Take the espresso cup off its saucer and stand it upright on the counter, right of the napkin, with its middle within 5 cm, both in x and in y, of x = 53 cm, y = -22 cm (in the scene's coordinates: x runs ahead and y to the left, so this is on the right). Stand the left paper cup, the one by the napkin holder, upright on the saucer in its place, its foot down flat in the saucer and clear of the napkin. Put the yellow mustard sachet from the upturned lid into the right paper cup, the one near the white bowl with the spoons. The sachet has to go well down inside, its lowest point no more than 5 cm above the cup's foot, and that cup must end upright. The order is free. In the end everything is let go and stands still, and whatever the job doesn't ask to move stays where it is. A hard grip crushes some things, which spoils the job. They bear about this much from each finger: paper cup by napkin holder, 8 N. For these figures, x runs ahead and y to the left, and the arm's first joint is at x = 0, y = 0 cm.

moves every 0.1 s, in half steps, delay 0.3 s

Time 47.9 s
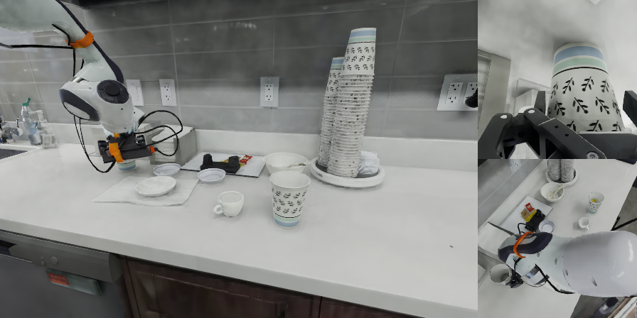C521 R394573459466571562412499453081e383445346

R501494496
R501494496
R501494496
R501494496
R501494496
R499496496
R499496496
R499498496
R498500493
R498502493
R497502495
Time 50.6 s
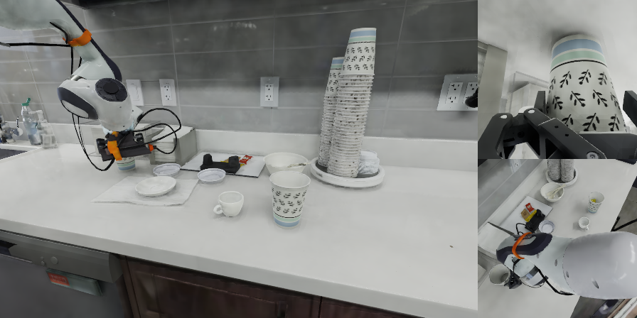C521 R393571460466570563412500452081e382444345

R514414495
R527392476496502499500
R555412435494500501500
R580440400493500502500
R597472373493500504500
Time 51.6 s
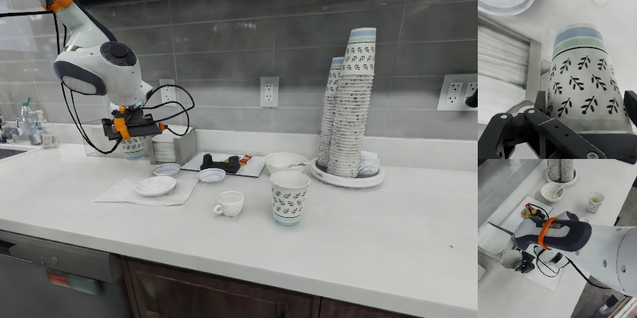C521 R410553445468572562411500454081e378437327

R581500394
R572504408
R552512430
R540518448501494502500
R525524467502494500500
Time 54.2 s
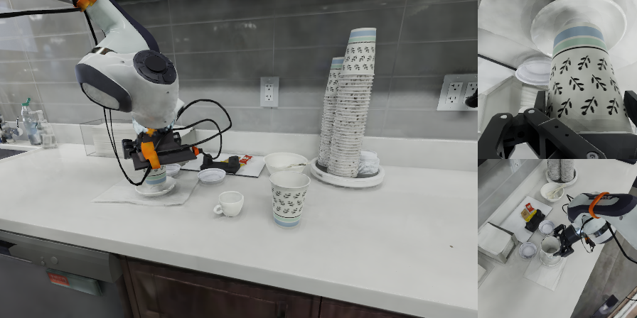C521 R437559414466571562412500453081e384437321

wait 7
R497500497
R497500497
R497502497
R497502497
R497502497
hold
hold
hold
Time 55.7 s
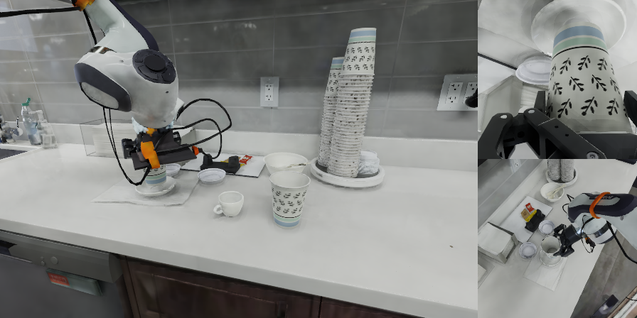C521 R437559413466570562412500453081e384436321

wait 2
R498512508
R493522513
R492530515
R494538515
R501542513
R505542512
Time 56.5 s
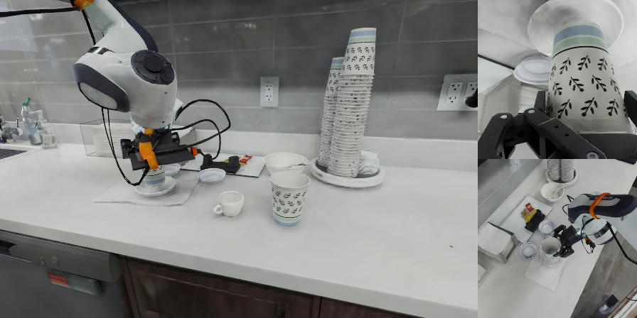C521 R436559414466570563412499453081e384436321

R508538508
R510534509
R510530509
R510526509
R510522511501498494507
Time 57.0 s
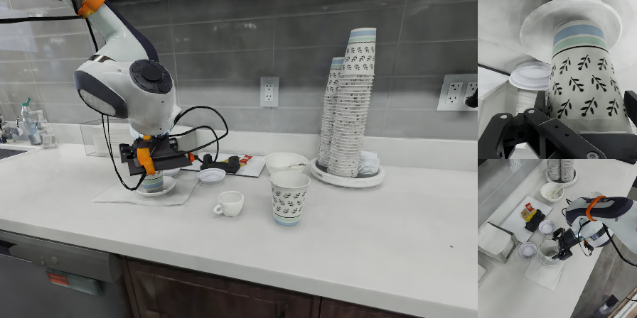C521 R434563414466570562411498454081e385437323

R510520511501498494507
R510518511501498494505
R510518509
R510518509
R508516508
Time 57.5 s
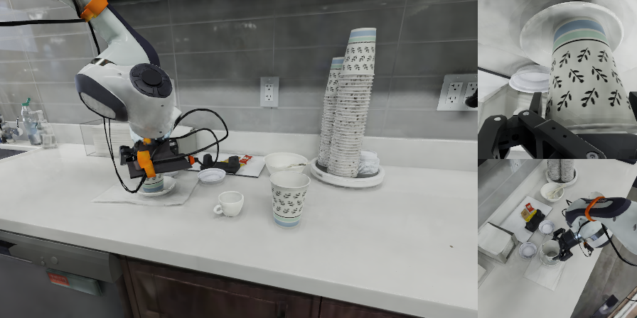C521 R434565414466570563411498454088e386437324

R508512508
R507506506
R507502506
R503498503
hold
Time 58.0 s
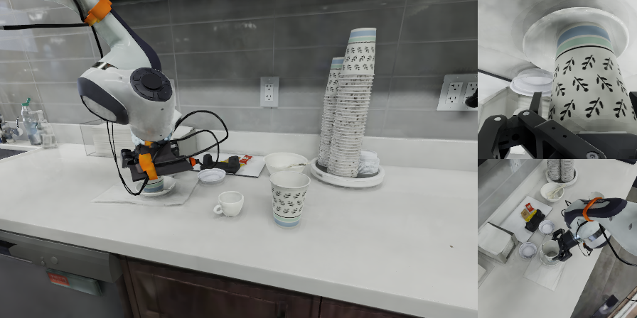C521 R435567415467571562412500453088e387438325

R499496498
R499496498
R499498498
R499498498
R499498498
R499498498
R499498498
R499498498
R499498498
R499498498
R499498498
R499498498
R499498498
R499498498
R499498498
R497498497
R497498497
R496496499
R498496500
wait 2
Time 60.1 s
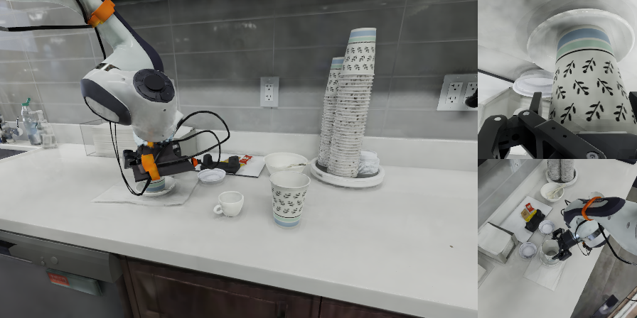C521 R436567415467571563412500453088e387438326

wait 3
R505506489
R508512477
R518510461
R523504448
R529478439
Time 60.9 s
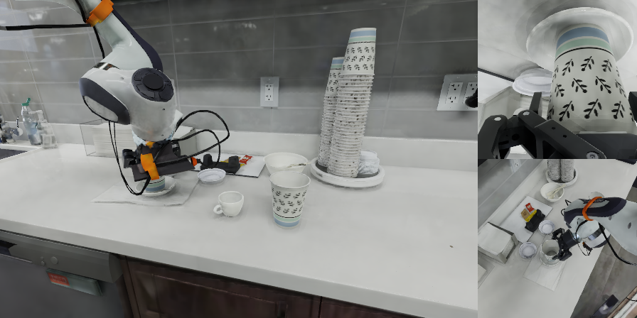C521 R436567415467571563411500454088e387438325

R531450433
R527432439500494500500
R520424445
R511432455
R505446464
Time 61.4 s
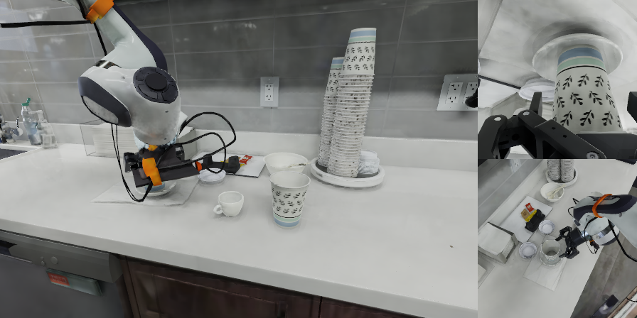C521 R441565407468571563411500455088e387437322

R498468473
R497486481
R495498486
R497502489
R496502491
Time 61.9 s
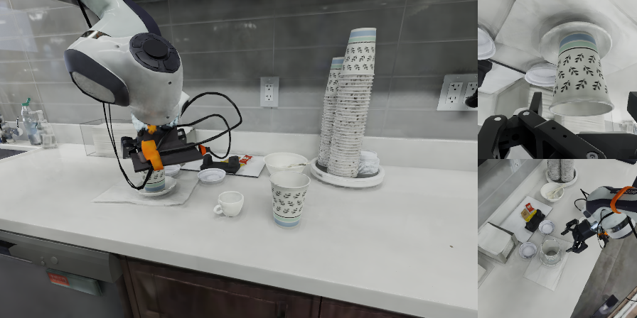C521 R444554401468570564411502454088e381435314

R498502491
R499500494
hold
hold
R503498505
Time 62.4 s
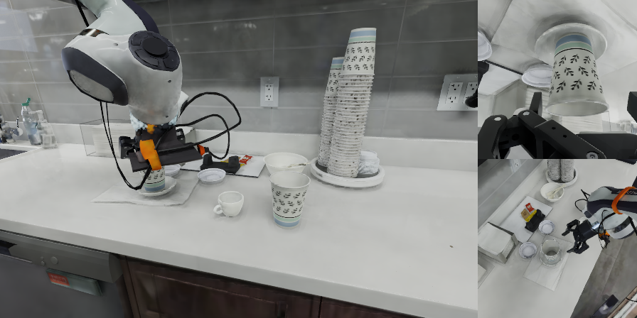C521 R443554399467571563411500454088e381435314

R502498507
R503498505
hold
hold
hold
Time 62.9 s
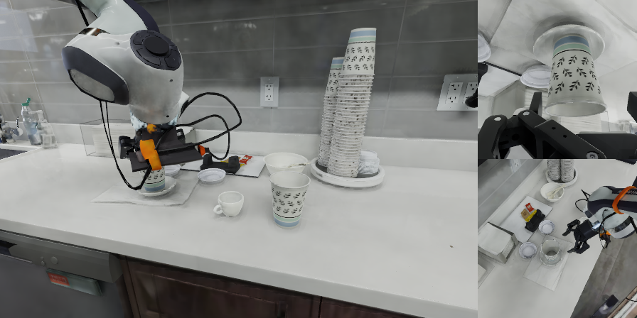C521 R443554399466571562412499453088e381435314

hold
hold
hold
hold
hold
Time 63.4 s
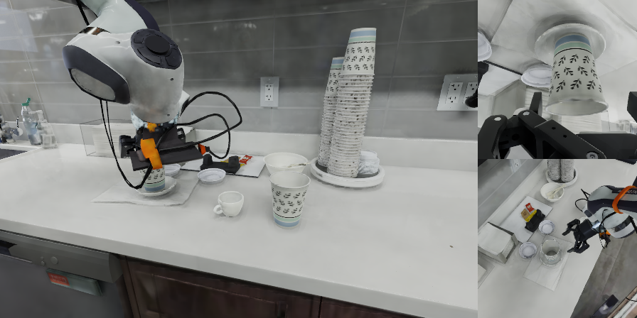C521 R444554399467571562412499453088e381435314

hold
hold
hold
hold
hold
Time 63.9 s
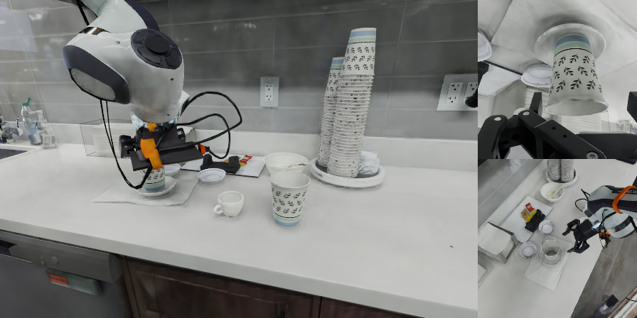C521 R444554399467571562412499453088e381435314

hold
hold
hold
hold
hold
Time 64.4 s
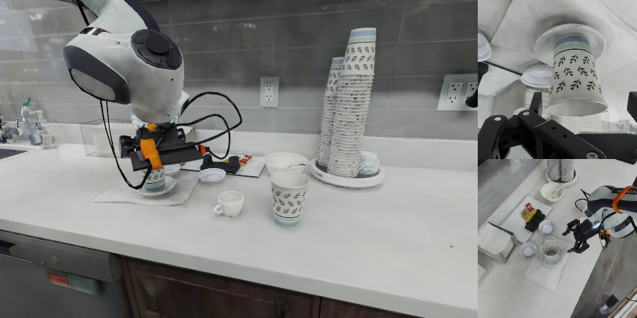C521 R443554399467571562412499453088e381435314

done
